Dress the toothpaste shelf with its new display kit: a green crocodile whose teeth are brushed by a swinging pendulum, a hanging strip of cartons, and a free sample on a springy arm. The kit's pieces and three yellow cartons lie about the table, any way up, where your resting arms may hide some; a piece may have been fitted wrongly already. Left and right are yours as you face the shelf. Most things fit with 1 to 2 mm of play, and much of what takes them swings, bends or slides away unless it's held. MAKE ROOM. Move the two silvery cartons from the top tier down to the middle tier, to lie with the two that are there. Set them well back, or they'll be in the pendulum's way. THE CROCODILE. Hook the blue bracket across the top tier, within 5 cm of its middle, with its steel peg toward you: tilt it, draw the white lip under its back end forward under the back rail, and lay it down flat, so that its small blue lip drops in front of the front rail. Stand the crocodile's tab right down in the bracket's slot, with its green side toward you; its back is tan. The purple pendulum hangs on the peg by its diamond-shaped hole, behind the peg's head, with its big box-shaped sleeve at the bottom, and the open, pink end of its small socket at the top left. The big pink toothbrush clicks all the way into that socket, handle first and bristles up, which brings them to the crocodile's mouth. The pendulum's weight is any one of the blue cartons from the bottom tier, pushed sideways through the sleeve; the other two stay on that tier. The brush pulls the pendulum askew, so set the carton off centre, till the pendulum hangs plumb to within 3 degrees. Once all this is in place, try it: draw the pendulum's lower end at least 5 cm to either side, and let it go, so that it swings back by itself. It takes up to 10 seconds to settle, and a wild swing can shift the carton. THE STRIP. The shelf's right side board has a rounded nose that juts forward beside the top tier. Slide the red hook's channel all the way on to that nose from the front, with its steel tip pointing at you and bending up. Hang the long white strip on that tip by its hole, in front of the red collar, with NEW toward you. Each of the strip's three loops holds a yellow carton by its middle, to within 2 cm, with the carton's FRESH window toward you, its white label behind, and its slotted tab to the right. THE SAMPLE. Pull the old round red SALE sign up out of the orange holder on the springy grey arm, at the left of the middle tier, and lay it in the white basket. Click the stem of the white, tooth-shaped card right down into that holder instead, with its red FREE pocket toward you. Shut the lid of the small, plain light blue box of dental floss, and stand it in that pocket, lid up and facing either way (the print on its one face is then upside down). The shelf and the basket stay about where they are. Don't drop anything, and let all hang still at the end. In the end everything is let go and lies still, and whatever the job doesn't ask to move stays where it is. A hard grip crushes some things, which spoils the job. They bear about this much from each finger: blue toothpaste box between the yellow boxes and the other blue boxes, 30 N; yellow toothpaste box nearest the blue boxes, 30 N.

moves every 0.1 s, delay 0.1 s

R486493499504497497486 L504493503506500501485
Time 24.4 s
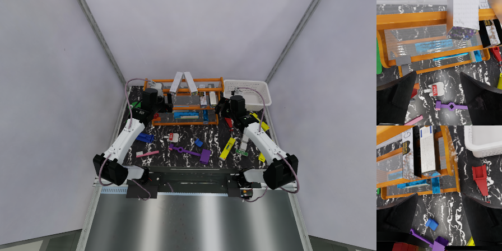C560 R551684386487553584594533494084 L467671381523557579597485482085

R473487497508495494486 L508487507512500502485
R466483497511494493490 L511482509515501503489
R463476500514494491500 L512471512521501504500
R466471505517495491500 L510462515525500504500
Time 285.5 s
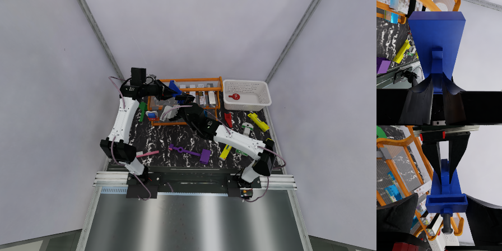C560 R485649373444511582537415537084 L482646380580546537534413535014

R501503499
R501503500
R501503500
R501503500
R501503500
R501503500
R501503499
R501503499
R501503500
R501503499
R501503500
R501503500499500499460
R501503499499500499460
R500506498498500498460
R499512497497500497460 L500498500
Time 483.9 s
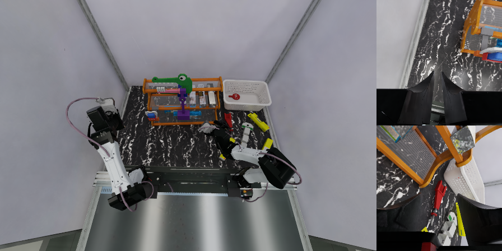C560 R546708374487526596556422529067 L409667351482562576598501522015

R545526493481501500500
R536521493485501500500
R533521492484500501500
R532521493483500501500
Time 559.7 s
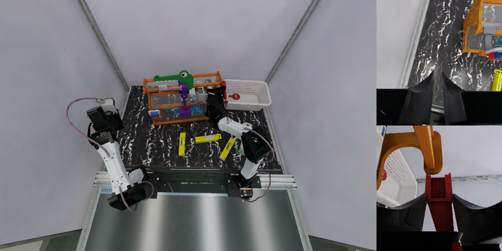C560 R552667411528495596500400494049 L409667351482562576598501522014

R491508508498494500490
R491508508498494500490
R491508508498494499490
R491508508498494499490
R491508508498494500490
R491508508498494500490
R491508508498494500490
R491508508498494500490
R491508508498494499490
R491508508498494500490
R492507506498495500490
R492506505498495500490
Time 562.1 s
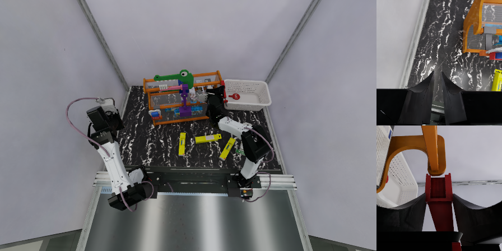C560 R550670413522496598499400496049 L409667351482562576598501522014

R503500491500493501490
R504501491500493501490
R506501491500495501490
R507502491500496501490
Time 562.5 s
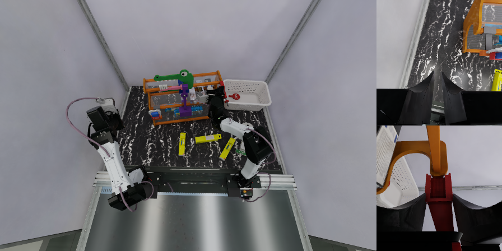C560 R550670413514496599499400496049 L409667351482562576598501522014

R507502492
R506502493
R506501495
R506500496
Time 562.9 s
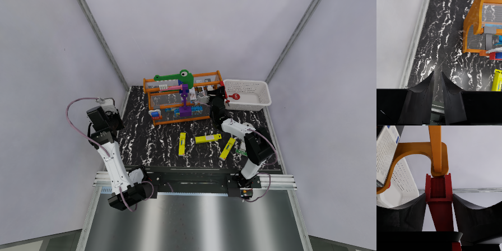C560 R550670413511497599499400497049 L409667351482562576598501522014

R506500496
R505500495
R505500495
R505500495
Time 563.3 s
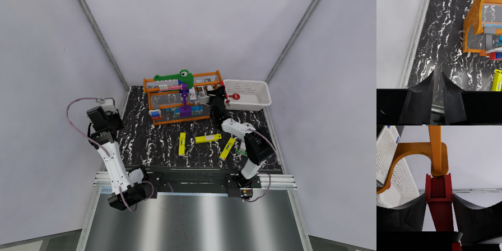C560 R550670413511497599500400497049 L409667351482562576598501522014

R505500495
R505500495
R505500495
R505500495
R505498495
R504495495
R503493495
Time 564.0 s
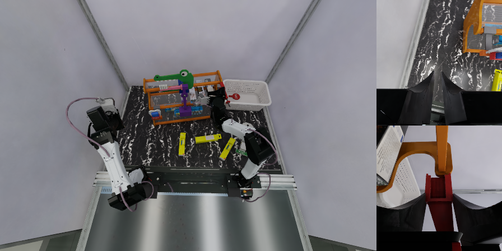C560 R551672413510498600500400498049 L409667351482562576598501522014

R503493495
R504493495
R503493495
R504493495502502501490
R504492495502502501490
R504493495502502501490
R504492496502502501490
R504492496502502501490
R504492496502502501490
R503492495502502501490
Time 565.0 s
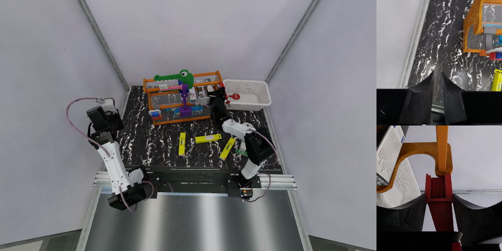C560 R550673413509498600500400498049 L409667351482562576598501522014

R504492495502503501490
R503493496502503500490
R503495496502503500490
R502496497
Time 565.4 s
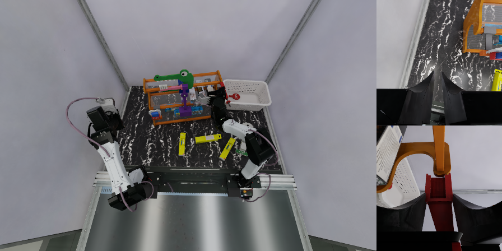C560 R551672413509498600500400498049 L409667351482562576598501522014

R502496497
R502495498
R501495499
R501494500
R501493500
R498493500
R495493500502501500490
R494493500
R494493501
R494493502
R496493504
R498493506502503500490
R498493507502503500490
R498493508502503500490
R497495507
R497497506
R497497506
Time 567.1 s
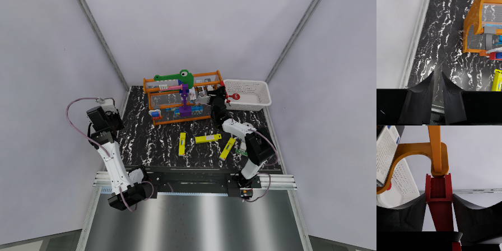C560 R550671413509497600501400497049 L409667351482562576598501522014

R497497506
R496498505
R496498504
R496498504
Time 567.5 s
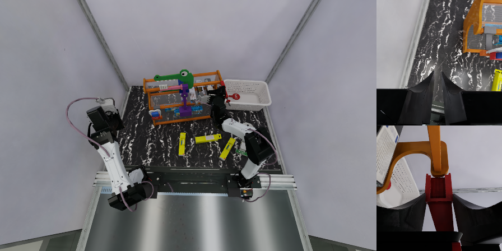C560 R551670413511497599501400497049 L409667351482562576598501522014

R496498504
R496498504
R496498503
R497498502
R498498501
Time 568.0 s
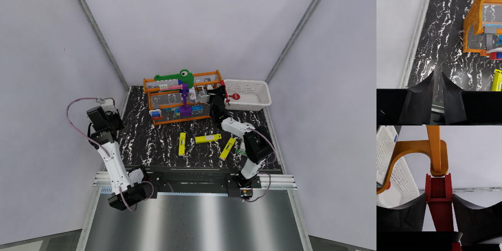C560 R551670414512496599501400496049 L409667351482562576598501522014

R499498500
R499498500
R499498500
R499498500
R498498500
R498498500
R499498500
R499498500
R499498500
R499498500
R499498500
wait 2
R496498499
R493498498500499500490
R493498498
R493498497
R493500498
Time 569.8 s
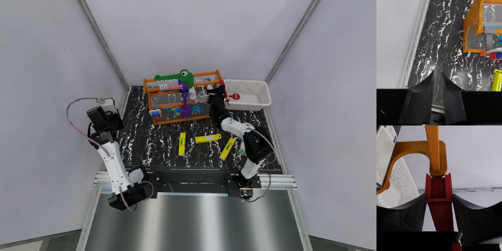C560 R550670414512496599500400496049 L409667351482562576598501522014

R492500498
R492500498
R491500498
R492500498
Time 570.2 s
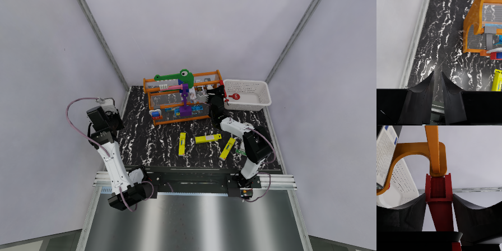C560 R549670414513496599500400496049 L409667351482562576598501522014

R494500498
R495500499
R496500499
R496500499
R496500499
R496500499
R496501499
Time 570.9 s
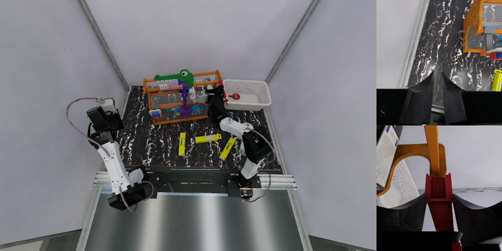C560 R548669414513496599500400496049 L409667351482562576598501522014

R498502499
R499502500
R501503499
R502503499
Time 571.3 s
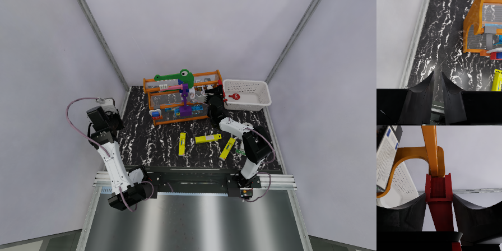C560 R547669414511495599500400495049 L409667351482562576598501522014

R502504499
R502504499
R502504499
R502504499
R502504499
R502504499
R502504499
R502504499
R502504499
R502503499
R502503499
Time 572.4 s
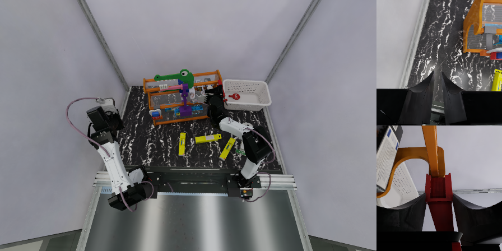C560 R547669414511496599500400496049 L409667351482562576598501522014

R502502499
R501502499
R502503496
R503503494
R508503495
R514504496
R517503497
R518500496
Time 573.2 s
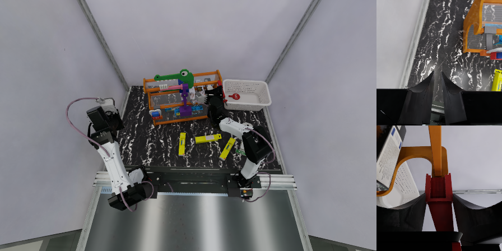C560 R547671414511497599499400497049 L409667351482562576598501522014

R521496497
R520494496503500502490
R521493496503501502490
R515492496503501502490
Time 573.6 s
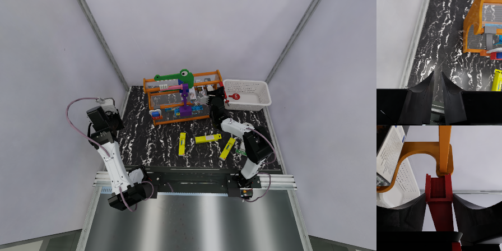C560 R551673414511499599498400499049 L409667351482562576598501522014

R509489496504500503490
R507488496504500503490
R507488497504500503490
R507488499504500503490
R507488500504500503490
R507488502504500503490
R507488503504500503490
R507488503504500503490
R507487503504500503490
R507488503504500503490
R507487503504500503490
R507487503504500503490
R507488503504500503490
R507487503504500503490
R507487503504500503490
R507487503504500503490
R507487503504500503490
R507487503504500503490
R506488503504500503490
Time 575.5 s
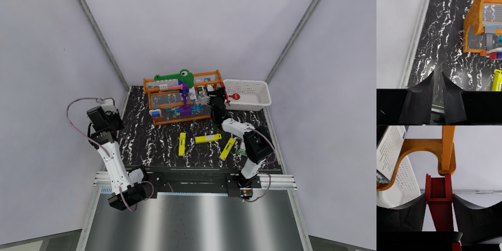C560 R552674415511499599498400500049 L409667351482562576598501522014

R504488502504500503490
R502489501504500503490
R500490500503500502490
R499490500503500502490
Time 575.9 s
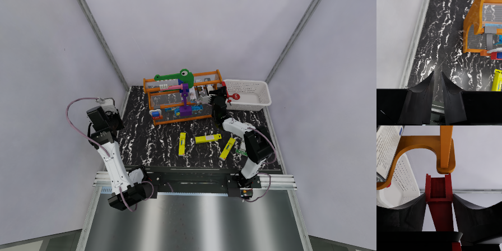C560 R553673415512499599498400499049 L409667351482562576598501522014

R499490500503500502490
R499490500503500502490
R499490500503500502490
R499490500503500502490
R499491500503500502490
R499494499
R499496499
R499498499
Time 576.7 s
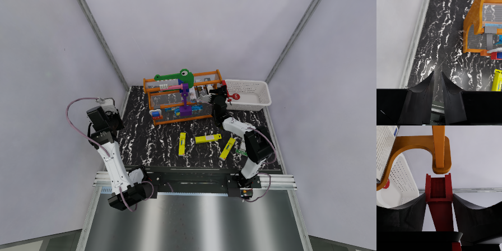C560 R553671416512497599500400497049 L409667351482562576598501522014

hold
hold
hold
hold
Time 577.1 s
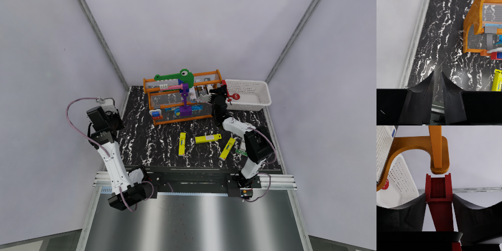C560 R553671416512496599500400496049 L409667351482562576598501522014

hold
R500502499
R499501500
R499501501
R499501502
R498501504
R495500503
R492500503499499500490
R491503502
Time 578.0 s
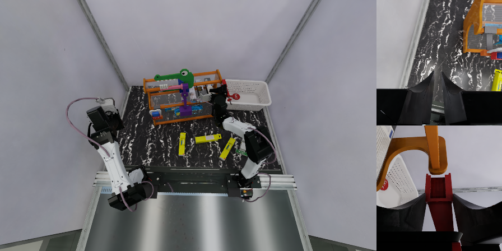C560 R553670416512496599501400495049 L409667351482562576598501522014

R492503502
R492503502
R490503502
R489503501
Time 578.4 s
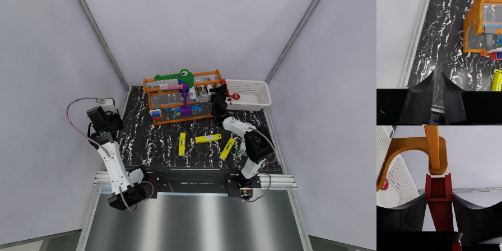C560 R553670416512496599501400496049 L409667351482562576598501522014

R488503501
R489503502
R490503503
R494503505
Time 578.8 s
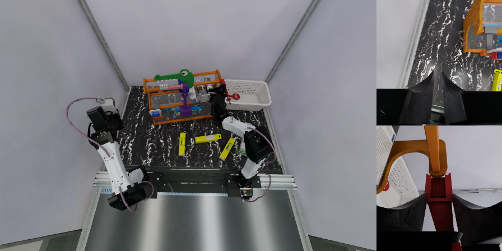C560 R552670416511496599501400496049 L409667351482562576598501522014

R496503507
R496502508
R496502510
R494503508
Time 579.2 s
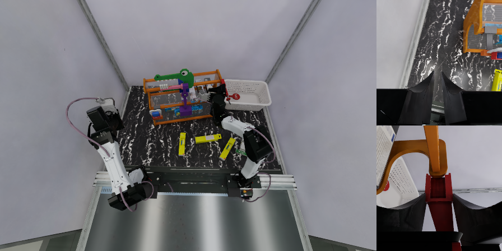C560 R551670417512497599501400496049 L409667351482562576598501522014

R494502507
R494503506
R494503506
R495502506
R495502506
R494502506
R494502506
R495502506
R494503506
R495503506
R495503505
R494502505
R495503506
R495503506
R494503505
R494503505
R495502506
R494503506
R495503506
R494503506
R495503506
R495503505
R495503505
R494502506
R492503503
R489503501
R489503500
R491503500
R490504499
R489504499
R488504499
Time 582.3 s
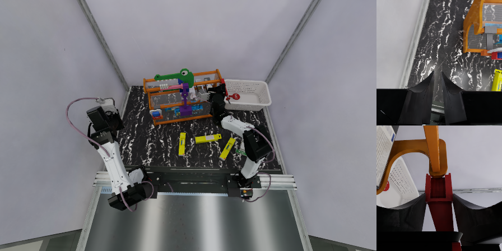C560 R551670417512497599501400497049 L409667351482562576598501522014

R488504499
R491504502
R493504504
R493504505
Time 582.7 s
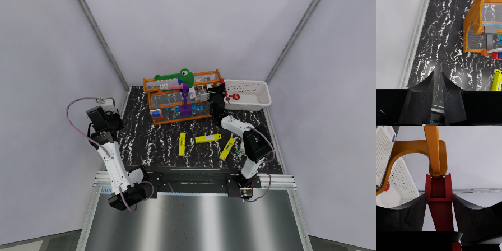C560 R551670417513497599501400497049 L409667351482562576598501522014

R493504506
R495503507
R497503508
R497504507
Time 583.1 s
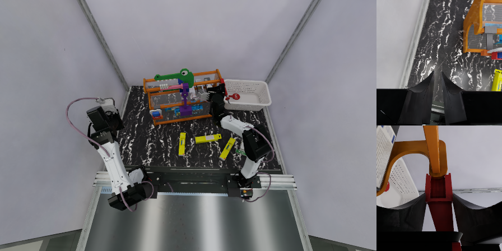C560 R551670418513497599501400496049 L409667351482562576598501522014

R495503505
R495503505
R495504504
R495503504
R495503504
R495504504
R495503504
R495504504
R495503504
R495503504
R495504504
R495503504
R495503504
R495503504
R495503504
R495504504
R495504504
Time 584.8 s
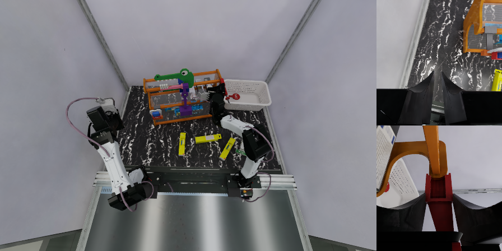C560 R551670418513496599501400496049 L409667351482562576598501522014

R495503503
R495503502
R496503502
R496503502
R496503502
R495503502
R496503502
R496503501
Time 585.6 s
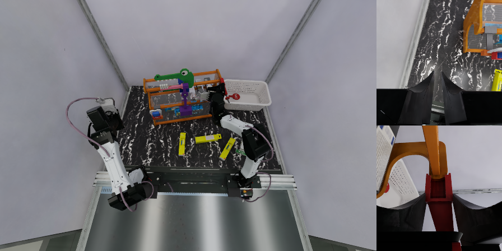C560 R551670419512496599501400496049 L409667351482562576598501522014

R497503501
R496503501
R496503503499498499490
R495503506499496499490
R496502508499495499490
R497500508499495499490
R496500509499496499490
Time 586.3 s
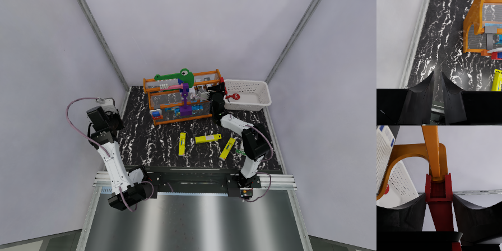C560 R550670420510496599501400496049 L409667351482562576598501522014

R496500510499497499490
R495501511
R496501511
R496501511
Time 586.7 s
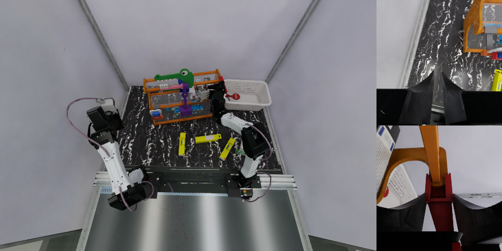C560 R550670423508496600501400496049 L409667351482562576598501522014

R496501511
R496501507
R496501507
R497500507
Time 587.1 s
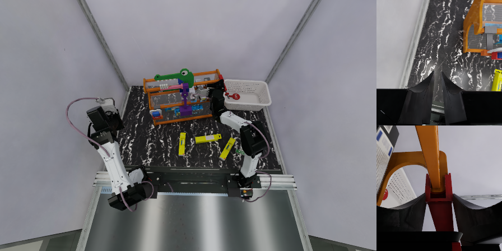C560 R550670426508496600501400496049 L409667351482562576598501522014

R497500507
R497500507
R497500507
R497500507
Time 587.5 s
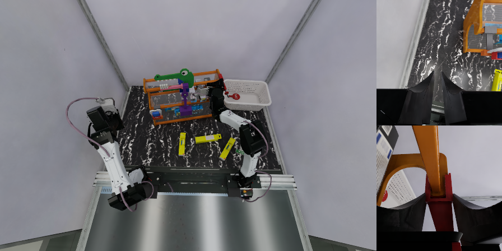C560 R549670428508497600501400497049 L409667351482562576598501522014

R497500505
R498500502
R498500501
R498500501
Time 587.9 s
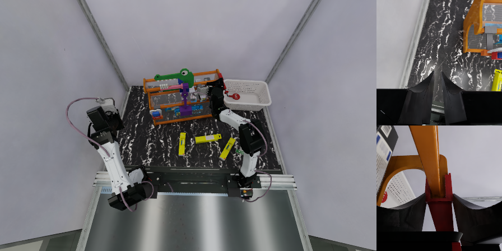C560 R549670429508497600501400497049 L409667351482562576598501522014

R498500501
R498500501
R498500501
R498500501
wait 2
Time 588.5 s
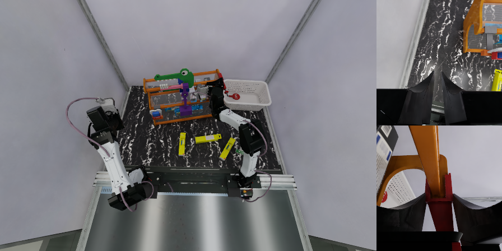C560 R549670429508497600501400497049 L409667351482562576598501522014

hold
hold
R500500500500501500518
R500500500500501500518
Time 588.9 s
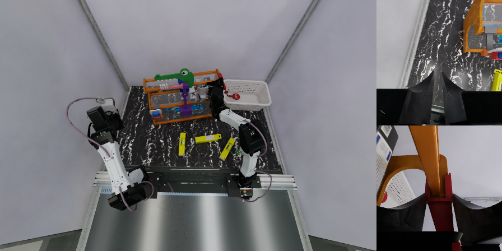C560 R549670430508497600501400497049 L409667351482562576598501522014

R500500500500501500517
R503506499
R504509498498502499500
R504508498
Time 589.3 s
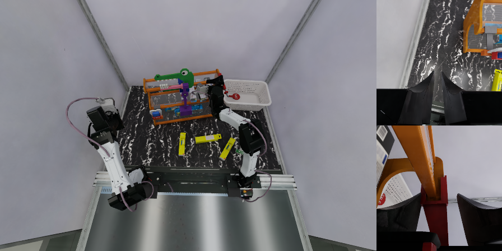C560 R548668430507495600502400495067 L409667351482562576598501522014

R504508498
R504508498
R504508498
R502507483
R499507468499502500500
R500507468
R497505460499501500500
R498501457500500500500
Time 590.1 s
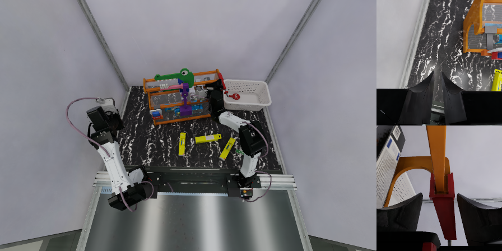C560 R546671425505497600501400497067 L409667351482562576598501522014

R502504461
R498512462499497500500
R496520464499493500500
R497523469499493500500
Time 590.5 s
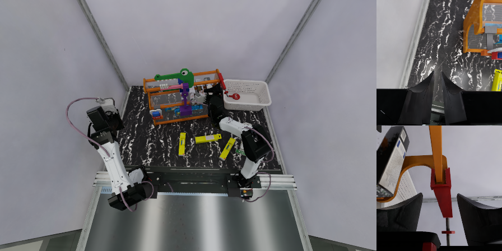C560 R543672415501496600501400496067 L409667351482562576598501522014

R498524477499487500500
R498520485500482501500
R499524486500477500500
R499525487500474501500
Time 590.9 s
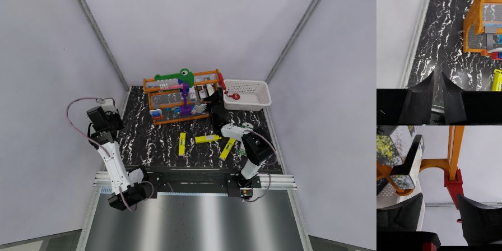C560 R541681409488498599500400498067 L409667351482562576598501522014

R496525487501472501500
R491525485501470501500
R493526486501471501500
R496531487500472501500
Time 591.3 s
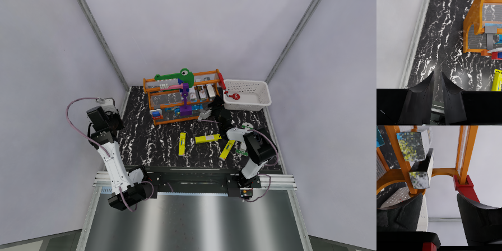C560 R541688407464497593501400498067 L409667351482562576598501522014

R508537493499479500500
R516540496497485499500
R520535498497490500500
R515525496497493500500
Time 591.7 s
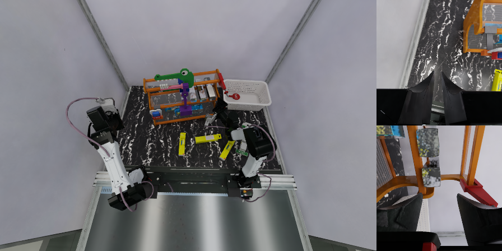C560 R545695407448495585502400496067 L409667351482562576598501522014

R510521499497495500500
R507522502495497500500
R507524505494499500500
R507522506494501500500
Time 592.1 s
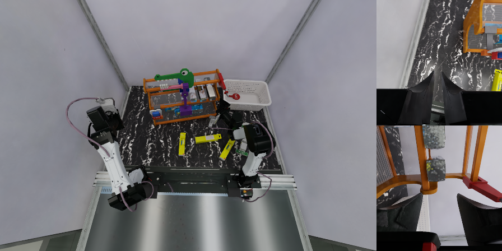C560 R548698407444494582502400495067 L409667351482562576598501522014

R505514508496501501500
R503509509497501501500
R503508510497501501500
R503510510496502501500
